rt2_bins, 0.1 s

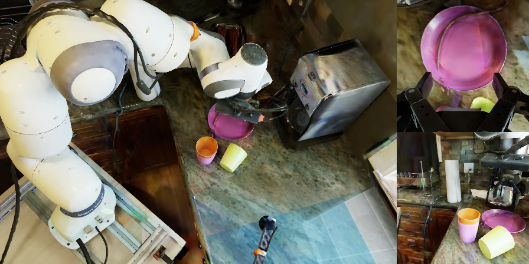R 545 -170 120, 10 9 -99, 37 -93 -5, 85. Camera 27 -413 1009, 36 29 -89, 63 -77 1

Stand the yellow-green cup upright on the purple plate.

0 124 122 128 126 134 124 0
